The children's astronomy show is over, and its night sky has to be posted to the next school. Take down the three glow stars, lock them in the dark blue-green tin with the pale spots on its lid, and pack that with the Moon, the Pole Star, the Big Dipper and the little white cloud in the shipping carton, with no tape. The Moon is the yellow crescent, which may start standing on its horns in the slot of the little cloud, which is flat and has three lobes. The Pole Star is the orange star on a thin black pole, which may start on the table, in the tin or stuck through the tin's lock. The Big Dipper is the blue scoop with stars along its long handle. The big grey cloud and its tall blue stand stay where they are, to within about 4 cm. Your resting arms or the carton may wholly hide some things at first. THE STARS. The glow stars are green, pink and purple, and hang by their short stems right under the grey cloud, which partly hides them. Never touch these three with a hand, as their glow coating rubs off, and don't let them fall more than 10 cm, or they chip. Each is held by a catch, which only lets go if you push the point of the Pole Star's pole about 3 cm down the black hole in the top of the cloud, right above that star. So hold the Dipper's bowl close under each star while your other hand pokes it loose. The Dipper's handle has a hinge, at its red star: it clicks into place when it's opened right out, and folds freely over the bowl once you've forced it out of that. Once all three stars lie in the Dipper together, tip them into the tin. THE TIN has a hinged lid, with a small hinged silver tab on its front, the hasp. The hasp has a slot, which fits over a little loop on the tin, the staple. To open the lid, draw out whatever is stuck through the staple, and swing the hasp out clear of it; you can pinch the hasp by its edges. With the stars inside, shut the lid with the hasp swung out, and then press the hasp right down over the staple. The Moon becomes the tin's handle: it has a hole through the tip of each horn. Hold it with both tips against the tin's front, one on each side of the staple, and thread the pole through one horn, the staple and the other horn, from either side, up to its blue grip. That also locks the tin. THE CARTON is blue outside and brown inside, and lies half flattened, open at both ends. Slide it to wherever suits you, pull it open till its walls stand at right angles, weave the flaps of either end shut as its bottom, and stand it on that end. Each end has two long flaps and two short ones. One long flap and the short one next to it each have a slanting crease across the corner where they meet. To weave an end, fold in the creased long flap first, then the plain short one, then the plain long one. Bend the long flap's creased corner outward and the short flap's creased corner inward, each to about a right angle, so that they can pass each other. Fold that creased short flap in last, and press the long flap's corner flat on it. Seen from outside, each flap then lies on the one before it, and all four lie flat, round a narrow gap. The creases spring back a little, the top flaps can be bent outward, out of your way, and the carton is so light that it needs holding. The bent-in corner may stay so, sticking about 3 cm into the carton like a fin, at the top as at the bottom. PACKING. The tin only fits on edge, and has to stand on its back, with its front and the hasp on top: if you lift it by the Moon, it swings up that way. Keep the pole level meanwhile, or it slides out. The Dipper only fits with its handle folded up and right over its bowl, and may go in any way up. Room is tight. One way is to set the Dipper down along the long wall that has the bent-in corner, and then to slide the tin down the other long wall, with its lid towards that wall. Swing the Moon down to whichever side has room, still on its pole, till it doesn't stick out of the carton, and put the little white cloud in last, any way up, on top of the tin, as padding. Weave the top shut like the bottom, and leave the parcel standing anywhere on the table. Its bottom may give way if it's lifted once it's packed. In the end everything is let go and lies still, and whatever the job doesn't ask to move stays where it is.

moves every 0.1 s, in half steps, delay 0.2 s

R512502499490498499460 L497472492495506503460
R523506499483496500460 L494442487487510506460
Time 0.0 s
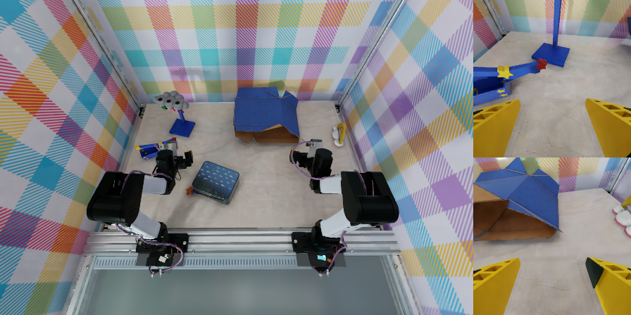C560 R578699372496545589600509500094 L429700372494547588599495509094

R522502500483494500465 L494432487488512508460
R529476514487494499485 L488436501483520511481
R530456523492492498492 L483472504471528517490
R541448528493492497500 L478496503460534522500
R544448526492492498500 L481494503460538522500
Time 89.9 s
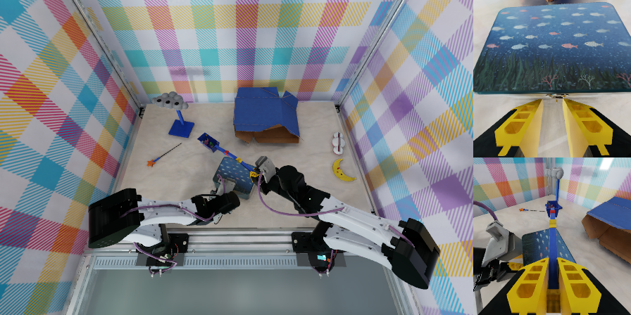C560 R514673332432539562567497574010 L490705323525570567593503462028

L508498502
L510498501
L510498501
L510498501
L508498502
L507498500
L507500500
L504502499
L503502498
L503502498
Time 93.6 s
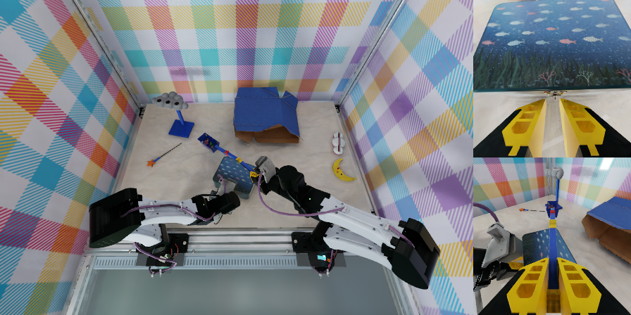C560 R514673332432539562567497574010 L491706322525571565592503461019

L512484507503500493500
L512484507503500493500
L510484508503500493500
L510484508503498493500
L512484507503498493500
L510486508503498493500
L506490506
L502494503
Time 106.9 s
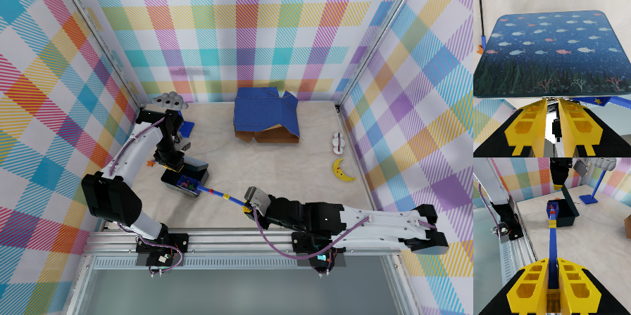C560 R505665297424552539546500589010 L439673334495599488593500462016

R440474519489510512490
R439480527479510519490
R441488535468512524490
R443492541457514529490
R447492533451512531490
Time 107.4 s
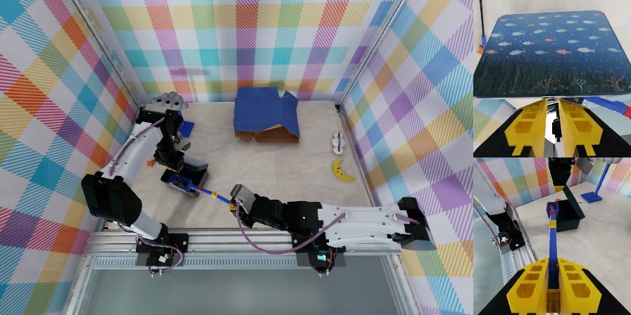C560 R494667299424551540551509586010 L439673334495599488593500462016

R460482520449510535490
R468476514451508538490
R475478510451508538490
R481488508450508536490
R487502506447508533490
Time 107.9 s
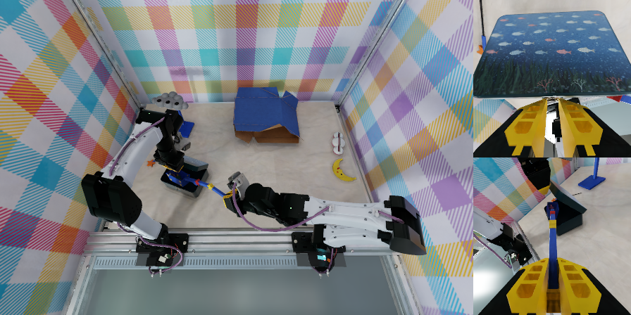C560 R489668307420548536557543570010 L439673334495599488593500462016

R492512503447506528490
R494510502447506528490
R492506503448506530490
R492504503449506532490
R493504504449506532490
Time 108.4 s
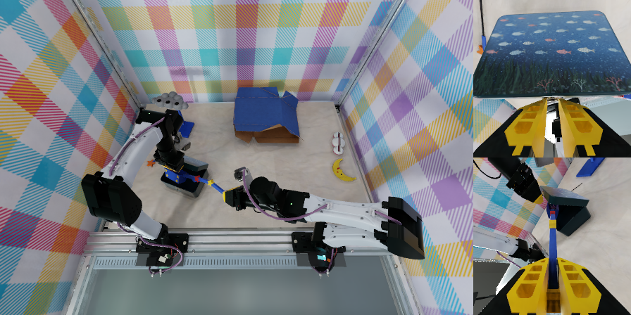C560 R488669309415543531553569550010 L439673334495599488593500462016

R495502503449506532490
R495500503450508533490
R495498503449508535490
R495498503449506535490
R496496505450506533490
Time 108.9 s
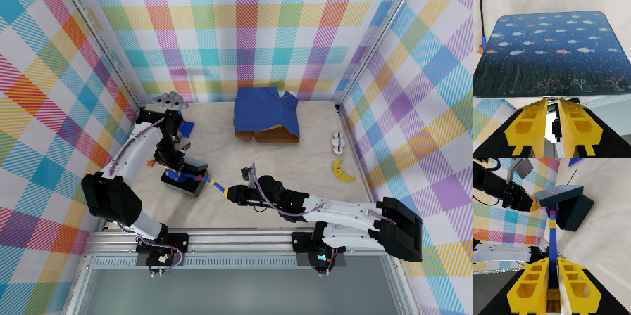C560 R489672310411536527542588522010 L439673334495599488593500462016

R495494503451506535490
R495492503451506535490
R497492502451508535490
R498490504451508535490
R499490503451508535490
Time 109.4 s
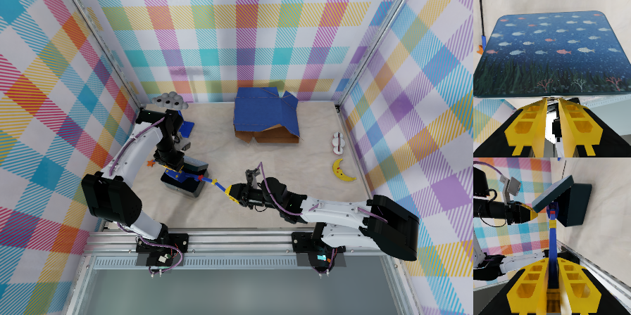C560 R490673311407527526525596490010 L439673334495599488593500462016

R499494503458506531490
R499500503462506526490
R499500503468504521490
R499504503482502512490
R498508501494498502490
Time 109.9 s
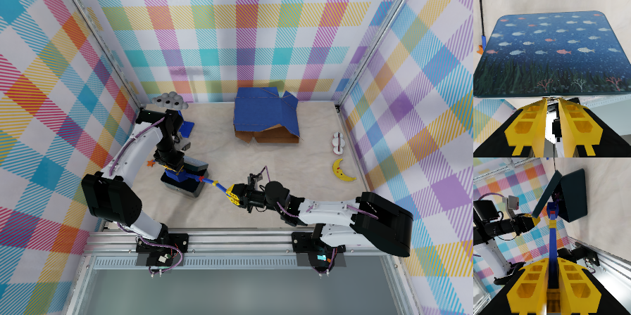C560 R490674311406518528507592463010 L439673334495599488593500462016

R498510501
R498510501
R498510501
R498510501
R498510501
R498510501
R498510501
R500506500
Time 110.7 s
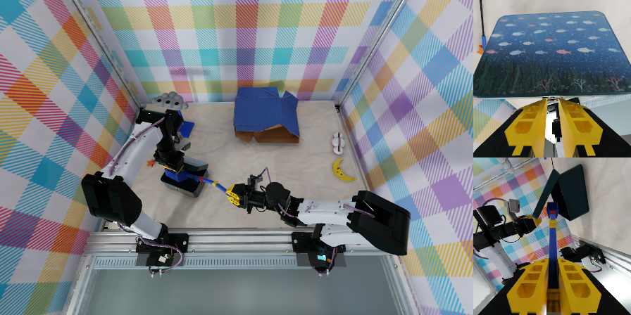C560 R490674311405516528503591458010 L439673334495599488593500462016

hold
hold
hold
hold
hold
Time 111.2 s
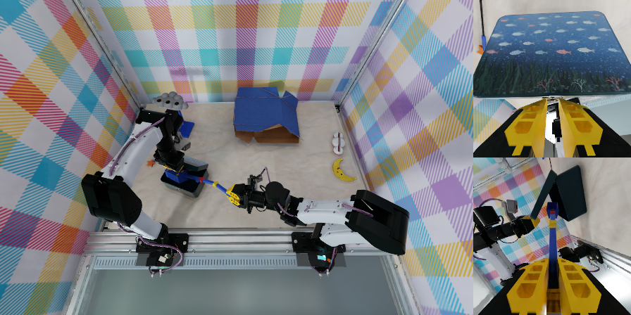C560 R490675311405517527505591458010 L439673334495599488593500462016

hold
hold
R502484492513498491490
R503468483528494484490
R518458473539490479490
R527450468547486476490
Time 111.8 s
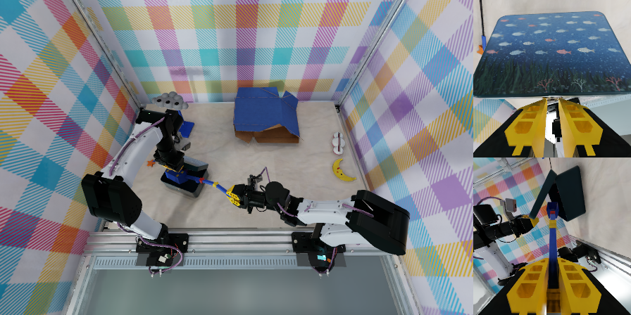C560 R491676311406520526509592462010 L439673334495599488593500462016

R542466462549484472490
R553486457548484468490
R563500460546482464490
R566504463543478464490
R568504469543476464490
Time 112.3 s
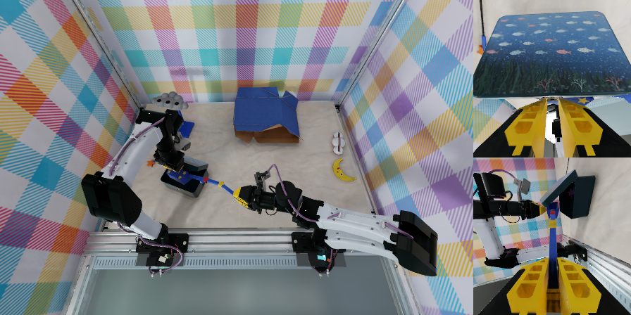C560 R498666305405522524520598489010 L439673334495599488593500462016

R569498473543474464490
R570492475544472465490
R568490471543470467490
R566490470543468467490
R565492468541466468490
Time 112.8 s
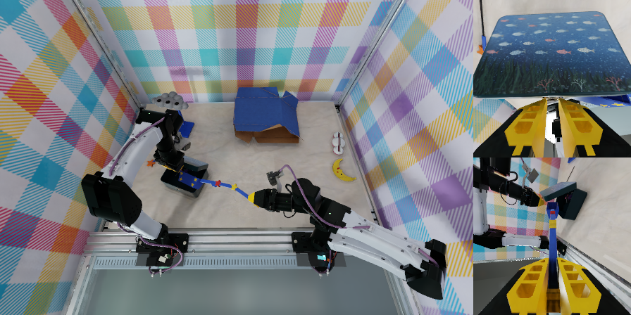C560 R513663302408533521537590523010 L439673334495599488593500462016

R546498469529472475490
R541498468526472478490
R538498467524472479490
R540490470524474482490
R529488475518480488490
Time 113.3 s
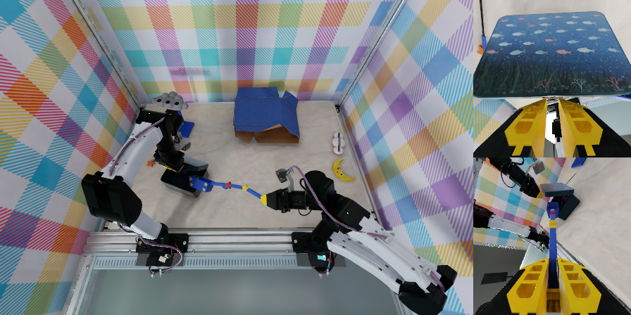C560 R521662301411542518546577545010 L439673334495599488593500462016

R523490473513480491490
R521492474512482492490
R522486478510486493490
R520482479511486495490
R519482478511486495490
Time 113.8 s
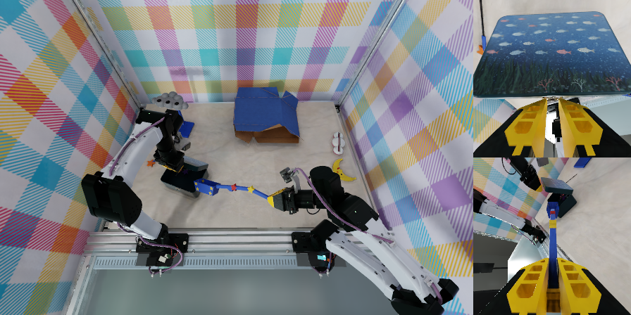C560 R527661301413547517547567557010 L439673334495599488593500462016

R519484478510486493490
R516486477507488496490
R510490476501488497490
R506494477497490499490
R502494477496492501490
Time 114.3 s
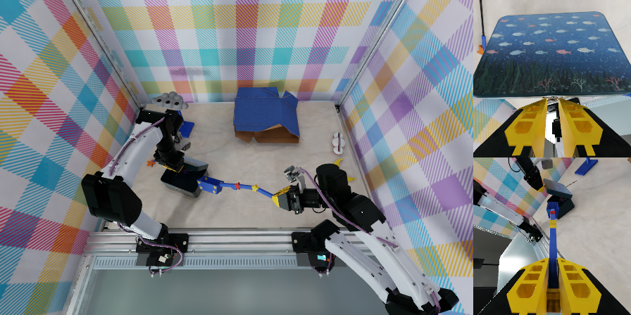C560 R530659301414548519547559565010 L439673334495599488593500462016

R500492478494494502490
R501492480494494502490
R502492482494494502490
R500492483494496502490
R499494488
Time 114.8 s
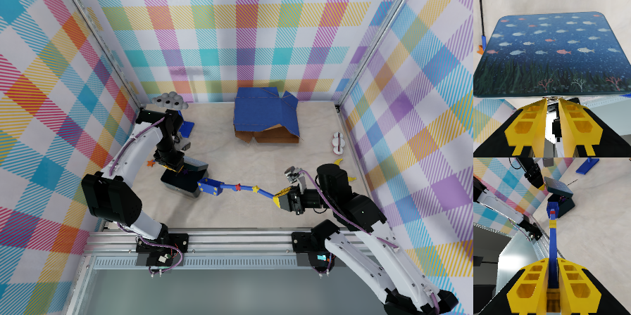C560 R530659300414548517547559566010 L439673334495599488593500462016

R500498493
hold
hold
hold
hold
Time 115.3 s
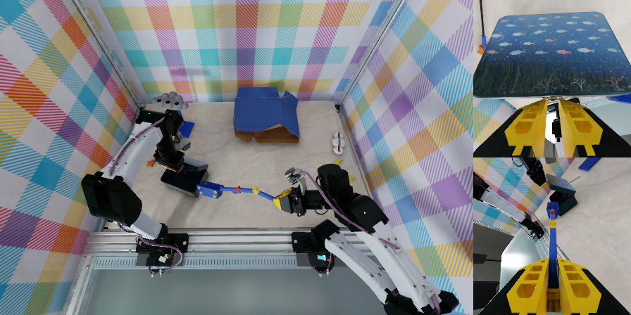C560 R531658299414548515545560566010 L439673334495599488593500462016

hold
hold
R503496505515500490490
R508492509529500483490
R512490514541500475490 L499500503503500501500
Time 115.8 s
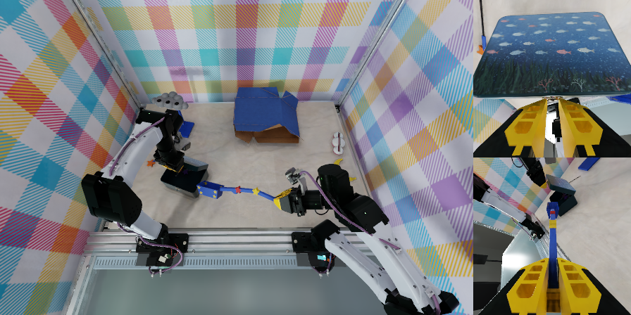C560 R531658298414548515545561565010 L439673334495599488593500462016

R517494525548504470490 L502500506504500499500
R521500532550506467490 L498512497508500497500
R524502539553510464490 L492524488512500497500
R522500548556510462490 L489534476514500496500
R518496553558510464490 L488534475514502496500
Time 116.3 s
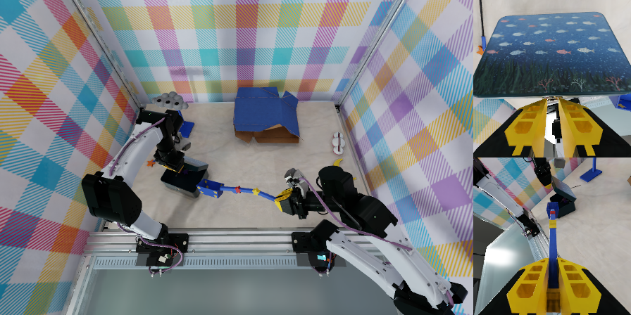C560 R531654297418553521546541578010 L439674334495599488593500462016

R506496578558508464490 L487536477514502496500
R495498600556506465490 L486540478511502498500
R483506615543508471490 L487536485509502496500
R476504622533508480490 L491532489509502496500
R475496620527508489490 L493528493509502496500
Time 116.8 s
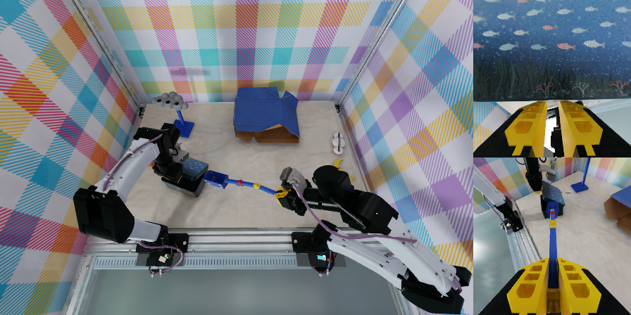C560 R531654304428560533549511587010 L437682327496600492593501462016

R473492617523508494490 L493528493511502498500
R470492609519506497490 L492526496509500499500
R469498605515504497490 L492526496509500499500
R476514586514504500490 L492530496509500496500
R482532570516504502490 L492534496509502496500
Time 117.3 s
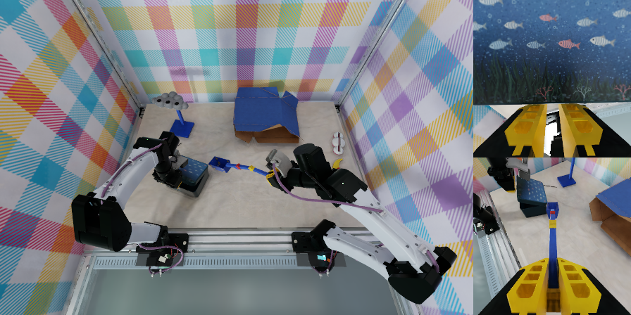C560 R526660325438568539555502584010 L435688324497600494593501462016

R490552543514502503490 L493534497512502497500
R496576527509500499490 L497534499512502497500
R509582511504500495490 L497532502514502496500
R517566503505500497490 L498530504514502496500
R521552503509500499490 L498528504516502494500
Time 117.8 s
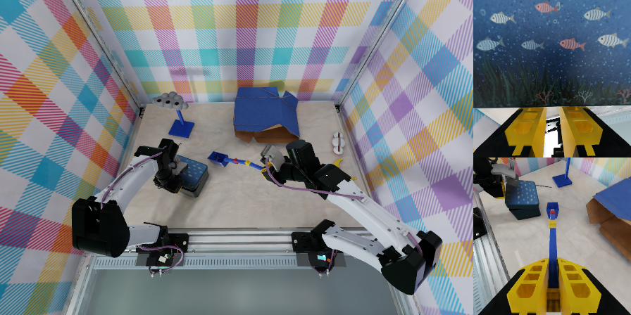C560 R524667330438567540556501583010 L434695322497600497593501462016

R528552498508502497490 L499528506516502494500
R530558494506502494490 L498526504514502496500
R532564493503502493490 L497526502511502495500
R533568495502502492490 L497518499509500496500
R532572493499504491490 L496510498506500498500
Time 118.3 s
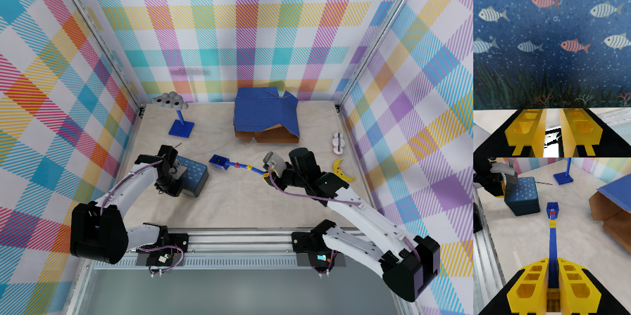C560 R527674329435563542554500584010 L434701322500600502593501462016

R528566495498504489490 L498504497
R525562495498504489490 L498504497
R522554497498504489490 L498504497
R522552497498504489490 L498504497
R522548497499504491490 L498504497
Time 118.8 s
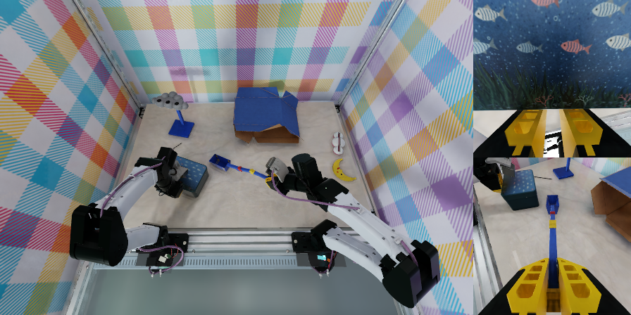C560 R529680327436564542555500584010 L434702321500600504593501462016

R522550497499504491490 L498504497
R522548497499504491490 L498504497
R519542499500504493490 L498504497
R517534500502502492490 L498504497
R516530502503502493490 L498504497
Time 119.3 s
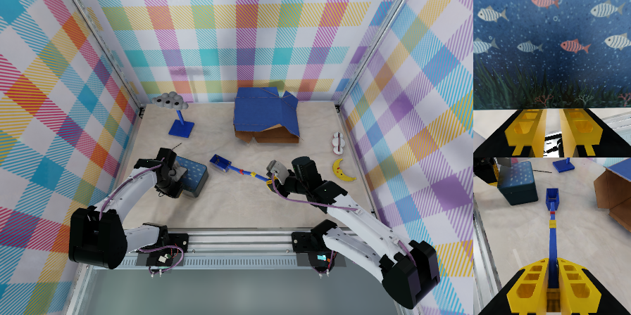C560 R531683326437566541555501583010 L434702321501600506593501462016

R514528503503502493490 L498502497
R514528503501504494490 L498502497
R514528503501504494490 L499502496
R513522501501504494490 L499502496
R509512503 L499502496
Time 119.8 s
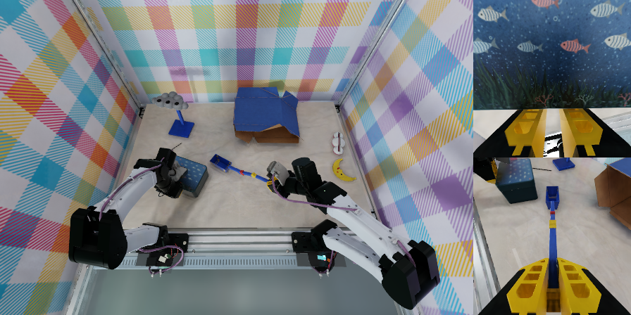C560 R532686326437567541555501583010 L434702321501600506593501462016

R506504506 L501502497
R506504506 L501502497
R506502506 L501502497
R505502504
R504502502
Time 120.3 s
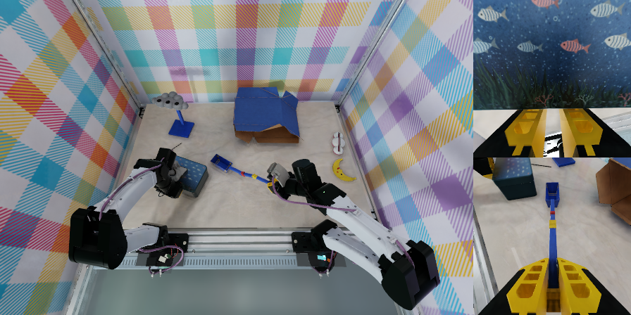C560 R532687326438567541555500583010 L434702321501600506593501462016

R503502501 L501502497
hold
hold
hold
hold
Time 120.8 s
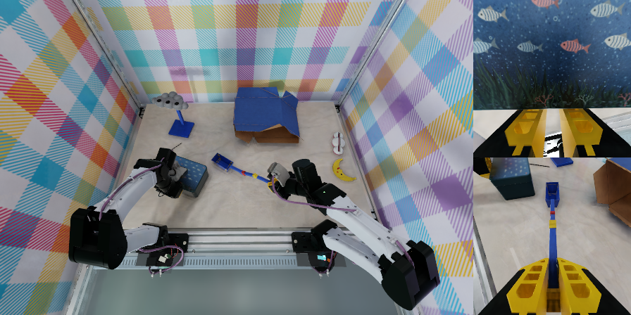C560 R533687327439567542556499583010 L434702321501600506593501462016

hold
R510492501492488488490 L501502497497500499514
R520482501486478476490 L501502497497500499514
R528470503482468466490 L500498500500500500509
R524458496479460466490 L501490509
R523472480475452463490 L502488511
